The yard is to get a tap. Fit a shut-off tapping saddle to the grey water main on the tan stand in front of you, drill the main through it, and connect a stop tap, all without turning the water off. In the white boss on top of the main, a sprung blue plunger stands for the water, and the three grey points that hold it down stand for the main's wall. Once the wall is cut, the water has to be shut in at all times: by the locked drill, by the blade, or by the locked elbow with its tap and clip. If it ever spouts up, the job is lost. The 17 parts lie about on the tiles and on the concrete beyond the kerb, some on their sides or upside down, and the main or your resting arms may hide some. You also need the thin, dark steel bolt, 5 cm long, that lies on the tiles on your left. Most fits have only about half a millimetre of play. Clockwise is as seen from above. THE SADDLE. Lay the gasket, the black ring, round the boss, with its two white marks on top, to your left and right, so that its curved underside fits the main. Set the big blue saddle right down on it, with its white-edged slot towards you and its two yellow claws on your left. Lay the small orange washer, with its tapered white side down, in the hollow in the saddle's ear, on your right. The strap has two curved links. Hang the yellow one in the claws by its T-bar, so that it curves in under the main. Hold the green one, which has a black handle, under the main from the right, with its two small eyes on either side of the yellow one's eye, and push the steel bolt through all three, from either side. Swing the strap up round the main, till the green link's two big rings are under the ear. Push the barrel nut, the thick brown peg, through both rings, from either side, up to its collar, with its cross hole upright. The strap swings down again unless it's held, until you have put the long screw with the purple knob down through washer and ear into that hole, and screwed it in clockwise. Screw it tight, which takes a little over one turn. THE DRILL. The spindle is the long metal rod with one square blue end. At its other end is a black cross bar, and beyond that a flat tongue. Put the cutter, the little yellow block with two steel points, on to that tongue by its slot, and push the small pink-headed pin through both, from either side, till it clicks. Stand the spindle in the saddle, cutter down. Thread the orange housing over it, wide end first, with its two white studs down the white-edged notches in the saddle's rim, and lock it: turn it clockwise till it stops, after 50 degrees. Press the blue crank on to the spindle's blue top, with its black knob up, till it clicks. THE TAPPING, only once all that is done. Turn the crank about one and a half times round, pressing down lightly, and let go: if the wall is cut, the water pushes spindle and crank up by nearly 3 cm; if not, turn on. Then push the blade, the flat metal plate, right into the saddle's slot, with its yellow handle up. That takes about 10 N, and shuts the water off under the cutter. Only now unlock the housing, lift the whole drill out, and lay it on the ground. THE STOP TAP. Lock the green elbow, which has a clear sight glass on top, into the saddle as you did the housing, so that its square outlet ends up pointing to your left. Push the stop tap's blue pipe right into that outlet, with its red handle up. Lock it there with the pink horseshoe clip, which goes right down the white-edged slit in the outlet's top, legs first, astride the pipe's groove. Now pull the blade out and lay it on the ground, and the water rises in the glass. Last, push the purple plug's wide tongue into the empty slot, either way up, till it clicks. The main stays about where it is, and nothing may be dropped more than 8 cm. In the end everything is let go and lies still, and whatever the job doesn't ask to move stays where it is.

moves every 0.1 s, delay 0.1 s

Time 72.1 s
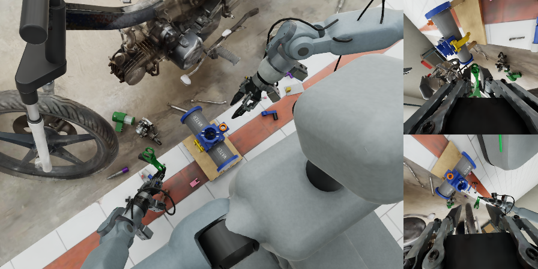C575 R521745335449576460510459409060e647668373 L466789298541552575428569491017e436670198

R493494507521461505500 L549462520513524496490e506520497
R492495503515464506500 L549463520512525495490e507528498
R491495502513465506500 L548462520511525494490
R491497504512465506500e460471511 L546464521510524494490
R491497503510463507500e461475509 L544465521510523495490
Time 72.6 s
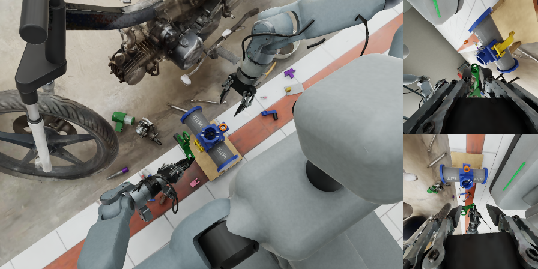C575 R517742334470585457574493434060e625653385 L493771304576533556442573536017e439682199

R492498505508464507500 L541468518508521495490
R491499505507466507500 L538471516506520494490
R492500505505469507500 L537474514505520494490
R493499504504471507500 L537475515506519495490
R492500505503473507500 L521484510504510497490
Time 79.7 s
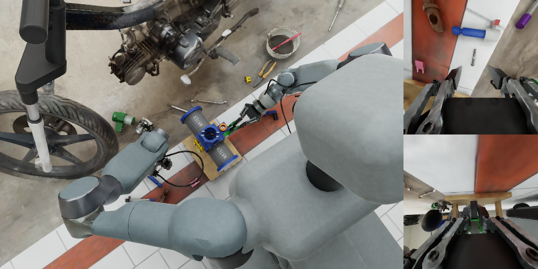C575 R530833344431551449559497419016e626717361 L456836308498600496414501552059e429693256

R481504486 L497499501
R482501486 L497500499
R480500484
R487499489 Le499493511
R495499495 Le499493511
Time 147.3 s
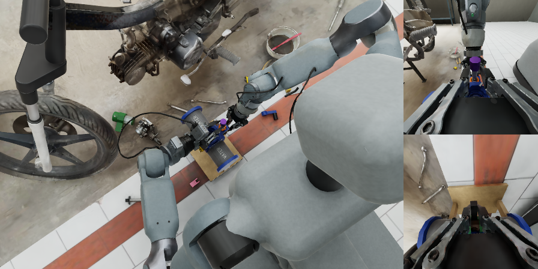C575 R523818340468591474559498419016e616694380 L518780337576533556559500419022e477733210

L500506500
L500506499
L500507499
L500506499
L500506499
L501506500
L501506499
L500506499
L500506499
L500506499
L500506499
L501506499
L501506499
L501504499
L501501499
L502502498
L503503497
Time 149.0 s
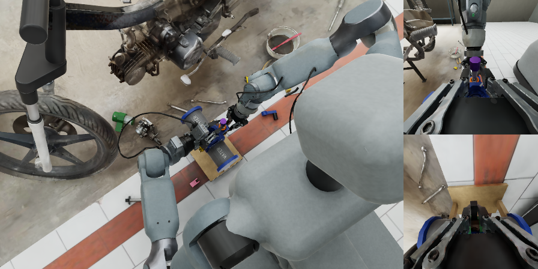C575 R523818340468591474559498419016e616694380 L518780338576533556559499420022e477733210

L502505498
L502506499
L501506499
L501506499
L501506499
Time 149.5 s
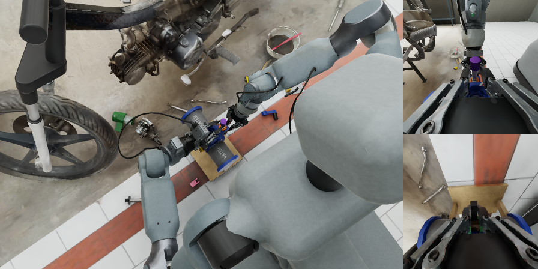C575 R523818340468591474559498419016e616694380 L518780337576533556559500419022e477733210

L502506499
L502506499
L501506499
L501506499
L502506499
L502506499
L501506499
L501506499
L502506499
L502506499
L502502499
L502498500498499500490
L502499500
L503500500
L502502501
L503502501
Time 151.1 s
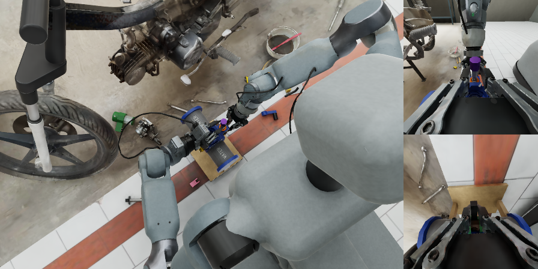C575 R523818340468591474559498419016e616694380 L518780337576534556560499420022e477732209

L503504501
L502506501
L502505500
L502502500
L502501501
L502501501
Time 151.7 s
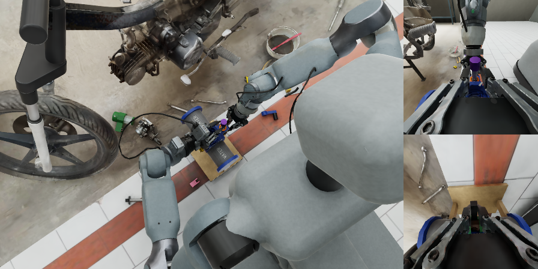C575 R523818340468591474559498419016e616694380 L518782338576534556560499420022e478733210

L502501501
L502500501
L502500501
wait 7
L500503500
L499505500
L499505500
L499505500
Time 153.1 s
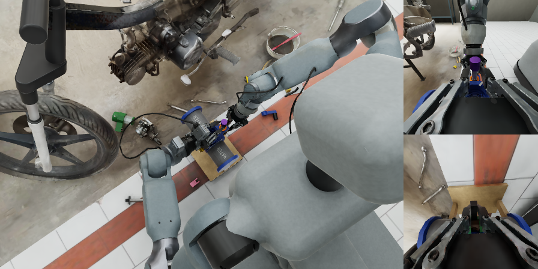C575 R523818340468591474559498419016e616694380 L519783338576534556560499420022e478733210

L500506500
L500505499
L500502499
hold
hold
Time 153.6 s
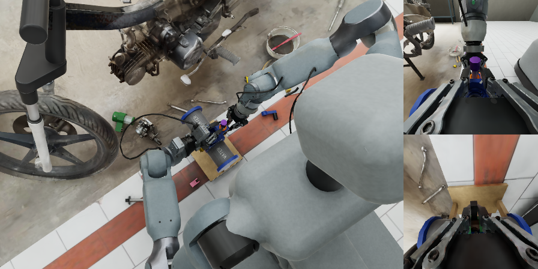C575 R523818340468591474559498419016e616694380 L519785338576534556560499420022e478733211

hold
L500500500500500500514
L500500500500500500505
hold
hold
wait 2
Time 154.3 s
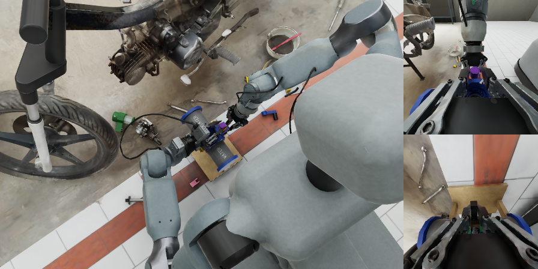C575 R523818340468591474559498419016e616694380 L519785338576534556560499420027e478733211

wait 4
R500500499497500504506
R500499499494500509500
R500498499492500511500
R501499500492500510500
R500499501492501510500
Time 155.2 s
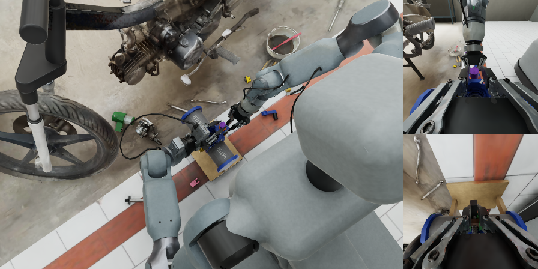C575 R523818339458584466559498419016e621694379 L519785338576534556560499420027e478733211

R500499501492501511500
R500500500495501506500
hold
hold
hold
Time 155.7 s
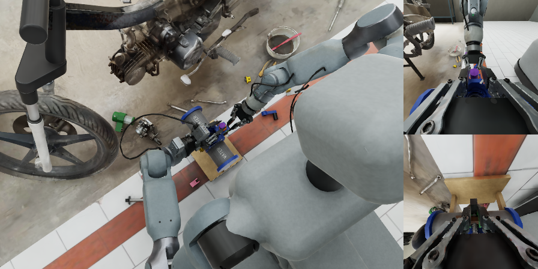C575 R523817339448576460559497419016e625695377 L519785338576534556560499420027e478733210

L490496493
L480492486
L475490483498502504500
L479489485498504507500
L488486492496510515507
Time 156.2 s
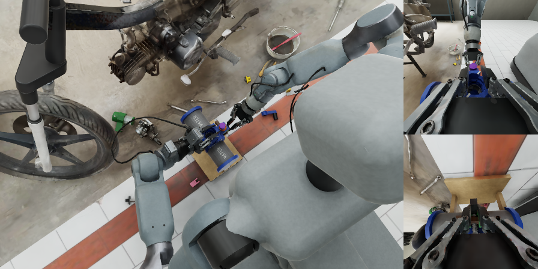C575 R523817339448576460559497419016e625695377 L512782332576536554558499419027e473730209

L495487497494514521507
L501481502496520524505
L504484500495524525500
L504486503496527526500e453485561
L506489504497529526500e456481571
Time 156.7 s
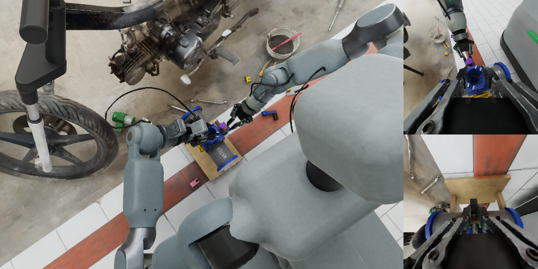C575 R523817339448576460559497419016e625695377 L510777330567570524529506404033e457725222

L506496504498531526500
L509499506500532525500
L511503509502531523500e471461579
L506508507503530524500e478454577
L506511508505527522500
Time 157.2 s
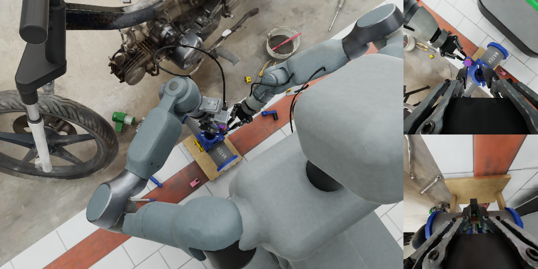C575 R523817339448576460559497419016e625695377 L514777332534594496473506404033e442713259

L506513508506525519500
L507514506506521516500e506478546
L506513507506518515500e508479541
L502507503503510509500
L501502499501504502500
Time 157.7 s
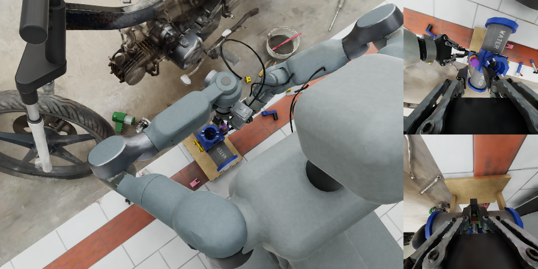C575 R523817339448576460559497419016e625695377 L517783337503600499438501421033e443702283

L497501500
hold
hold
hold
L499505499499495501500
L499510499499490501500
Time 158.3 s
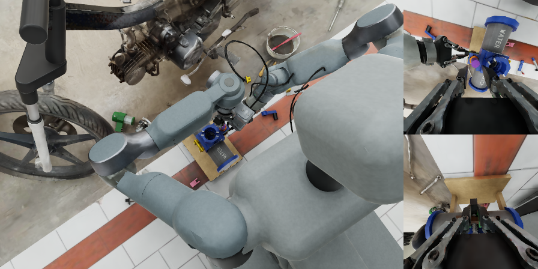C575 R523817339448576460559497419016e625695377 L517783337502600499438501422033e443701285

L501512498500490500500e499493505
L501510498500492500500e497487508
L497507500500494501500
L499504501500496500500
L501504500499496500500e499487509
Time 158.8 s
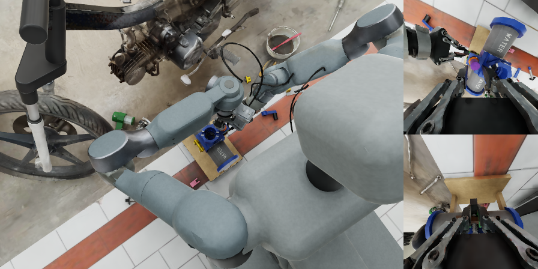C575 R523817339448576460559497419016e625695377 L517788337502600500450501414033e443699286

L501505499499495500500e498484511
L497506502500495502500
L498506500500495501500
L501503500
Le499495503
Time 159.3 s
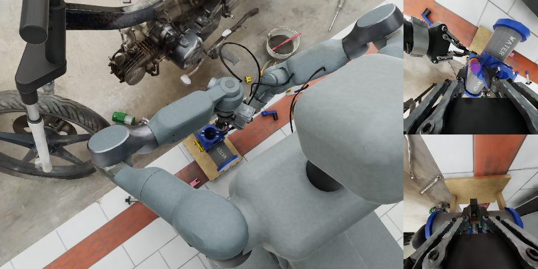C575 R523817339448576460559497419016e625695377 L517790337502600499457500410033e443696289

L500501500500500500467e499494504
L499500501500500500467
L500500500500500500477
L500500500500500500478
L500500500500500500478
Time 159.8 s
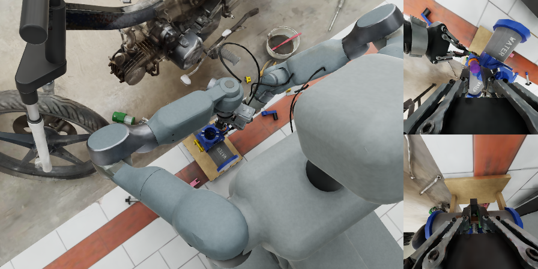C575 R523817339448576460559497419016e625695377 L517791336502600499457500410023e442694290

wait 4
L500501500500507500490
L500502500500514500490
L500502500501530500490
L500501500501543500490e500472518
L500501499501547500490e501469520
L498500499500548500490
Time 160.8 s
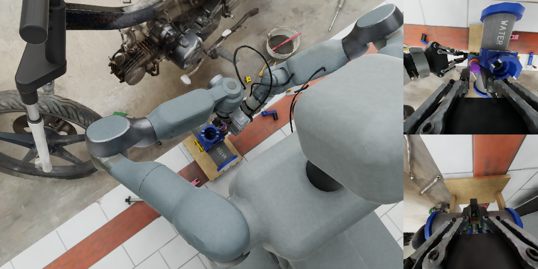C575 R523817339449576460559497419016e625695377 L518791337503600499419502442022e442688294

L498500499500548500490
L499500499501547501490
L499500499501547500490
L499500498500547500490
L499500498500527500490
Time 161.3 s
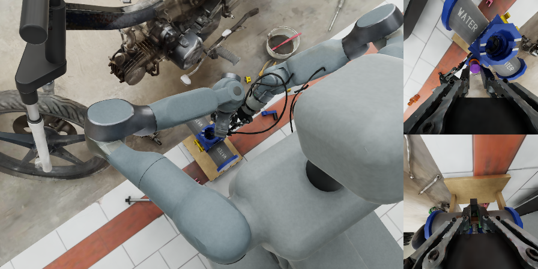C575 R523817339448576460559497419016e625695377 L518791337503600499404503527022e443677300

L499500498500506501490
L499501499500500500514
L499500499499500500511
L499500499499500500509
hold
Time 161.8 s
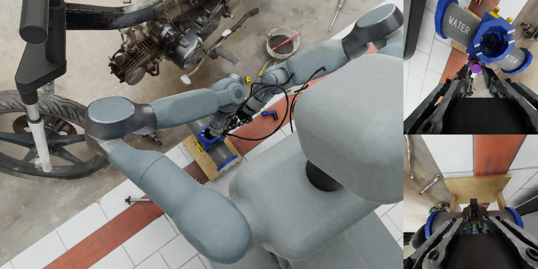C575 R522817339448576460559497419016e625695377 L518791336502600498409503540031e444676301

hold
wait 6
L501500501501493500500
L501500501501487500500
L501500499499471500500e500498500
L501500499499456500500e498508495
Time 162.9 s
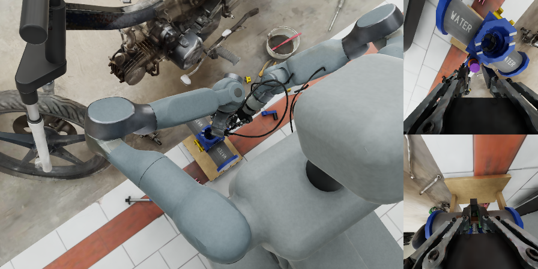C575 R522817339448576460559497419016e625695377 L518791337502600499403503524032e443677300

L498500501499452501500
L501500498499452499500
L502500499499451500500
L502500498499451500500
L503500499499452499500
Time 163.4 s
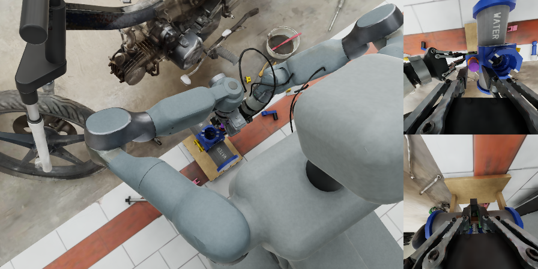C575 R522817339448576460559497419016e625695377 L517791337502600500420501440032e442684296

L502500498499452499500
L503500498499473499500
L503500498499493499500
L501500499499499500468
L501500499500500500468
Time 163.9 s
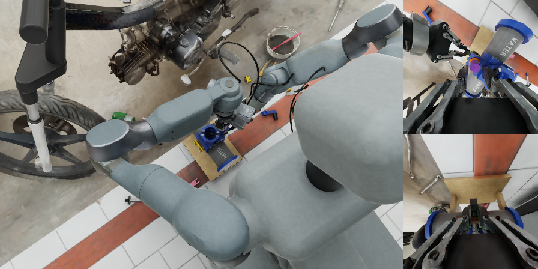C575 R522817339448576460559497419016e625695377 L517791337502600500460501409027e442691291

L502500499500500500478
L501500499500500500479
L501500499500500499479
hold
hold
L502500499
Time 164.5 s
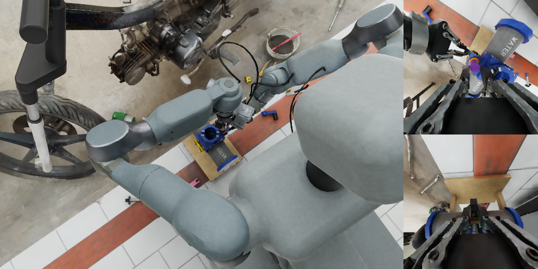C575 R523817339448576460559497419016e625695377 L517791337503600500460501408022e442691291

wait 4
L501500499500507500490
L501500499500514500490
L500500499500531500490
L500500499501545500490
L499500499501549501490e503473518
L499500499501548501490e504474517
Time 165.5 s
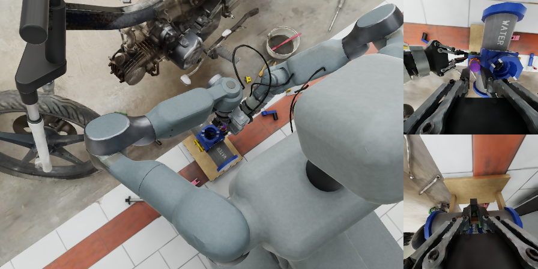C575 R523817339449576460559497419016e625695377 L518791337504600500420503440022e442686294

L498500499501549501490
L497500499501549500490
L497500499501548501490
L497500499501548501490e504486509
L498500498500528501490
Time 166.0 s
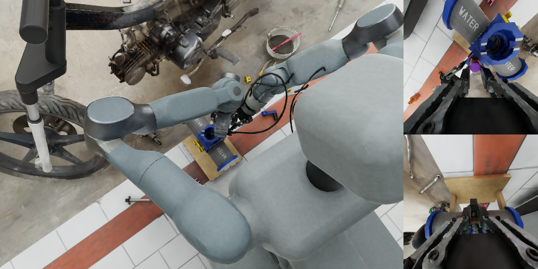C575 R522817339448575460559497419016e625695377 L518791337504600499404504527022e443676301

L497500499500506501490
L498500499500501501514
L498500499500501501511
L498500499500500501509
L498500501
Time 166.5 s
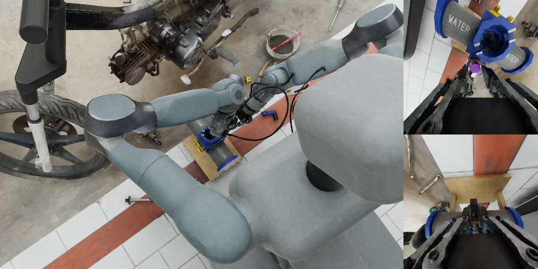C575 R522817339448575460559497419016e625695377 L518791336503600499409503540031e444674302

L498500501
L498500501
L498500501
L498500501
L498500501
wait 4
L501500501500494500500
L502500501500487500500
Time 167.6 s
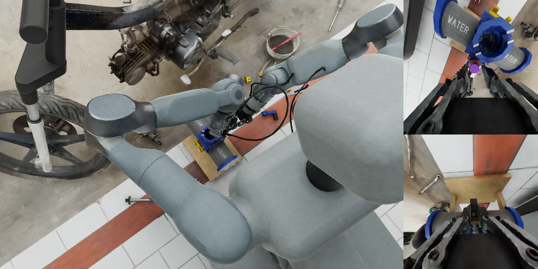C575 R522817339448575460559497419016e625695377 L518791337502600499408502539031e444674302

L502500500499470500500e501501501
L502500500499455500500e498511494
L499500502499451501500
L501500500499451499500
L501500501499451499500
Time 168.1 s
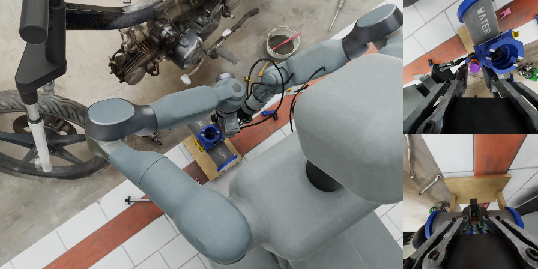C575 R522817339448575460559497419016e625695377 L518791337502600499404501472031e443679299

L501500499499451500500
L502500500499451500500
L502500499499451499500
L501500499499471499500
L501500499500492499500
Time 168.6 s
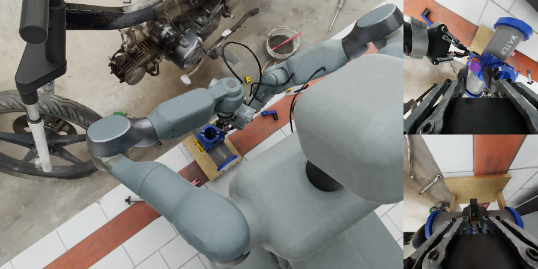C575 R522817339448576460559497419016e625695377 L517791337502600500458500409031e442689293

L501500500500499499468
L500500500500500499468
L500500500500500500479
L500500500500500500479
L500500500500500500479
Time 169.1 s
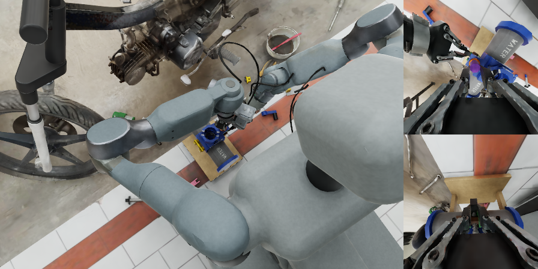C575 R522817339448576460559497419016e625695377 L518791337502600500461501408022e442690292

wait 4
L500500500500507500490
L500500500500514500490
L499500500500530500490
L499500500501544500490
L498500500501549500490
L498500500501549500490
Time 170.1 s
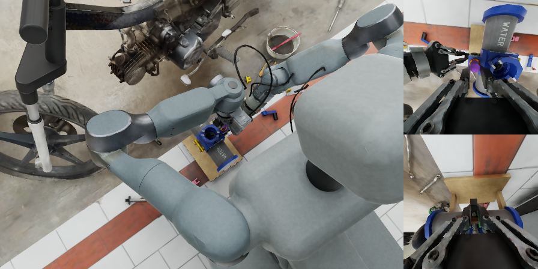C575 R522817339448575460559497419016e625695377 L518791337503600500420502440022e442684296

L498500500501548500490
L498500500501548500490
L498500500501549500490
L498500500501549501490e504486508
L498500500501528501490
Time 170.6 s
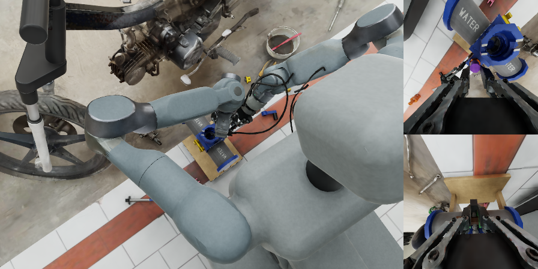C575 R522817339448575460559497419016e625695377 L518791337503600499404503527022e444675301

L499500499500506500490
L499500500500500500514
L499500500500499500511
L499500500500499500509
hold
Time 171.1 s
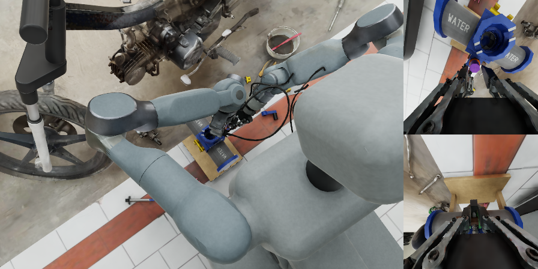C575 R522817339448575460559497419016e625695377 L518791337502600500409502541031e445674302

hold
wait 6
R500500500500500500490
hold
R500500500500500500515
R500500500500500500515
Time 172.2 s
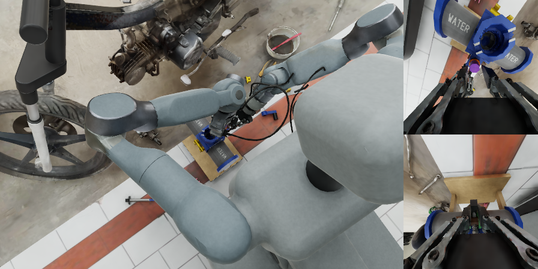C575 R523817339449576460559497419017e625695377 L518791337502600499409502541032e444674302

R499499499500500501511
R496497498
R497497498
R497496498
R497496499
R496496498
R496497498
R496497498
R496496498
R496496498
R496496498
R496496498
R496497499
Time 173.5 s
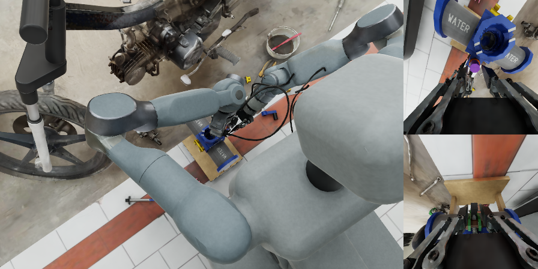C575 R524818339449576460558497419029e625695377 L518791337502600499409502540032e444674302

R497497500
R498498500
R498498500
R498499500
R498499500
R498499500
R498499500
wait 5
L500500499499494500500
L500500499499487500500
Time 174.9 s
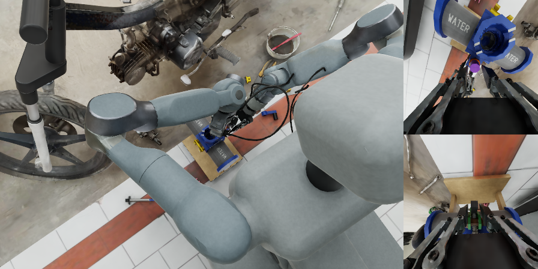C575 R523817339448576460559497419029e625695377 L518791336502600499408503539032e444674302

L500500502499470500500e500500500
L500500502499456500500e498510494
L498500503499452501500
L501500501499452500500
L502500501499451500500
